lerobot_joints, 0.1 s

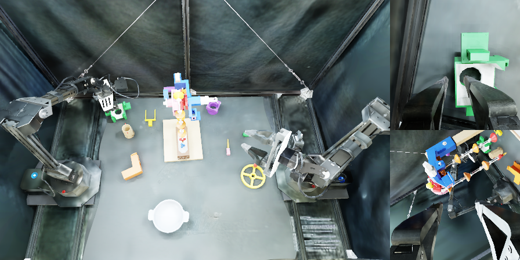R joints 37 -38 38 -74 78 -158, 32 -177 371, 61 75 -26, -48 9 -87, 42. L joints 76 9 28 -17 45 70, 353 337 41, 9 -25 -96, -96 -29 -2, 20. Camera -251 -6 1043, 43 -2 -90, -2 -100 2
{"right_j1.pos": 37.2, "right_j2.pos": -38.5, "right_j3.pos": 37.5, "right_j4.pos": -74.5, "right_j5.pos": 77.7, "right_j6.pos": -158.1, "right_grip.pos": 69, "left_j1.pos": 75.6, "left_j2.pos": 9.3, "left_j3.pos": 28.2, "left_j4.pos": -17.1, "left_j5.pos": 44.6, "left_j6.pos": 69.6, "left_grip.pos": 33}

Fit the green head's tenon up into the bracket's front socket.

{"right_j1.pos": 37.2, "right_j2.pos": -38.5, "right_j3.pos": 37.5, "right_j4.pos": -74.5, "right_j5.pos": 77.7, "right_j6.pos": -158.1, "right_grip.pos": 71, "left_j1.pos": 75.6, "left_j2.pos": 9.4, "left_j3.pos": 28.2, "left_j4.pos": -17.1, "left_j5.pos": 44.6, "left_j6.pos": 69.7, "left_grip.pos": 28}
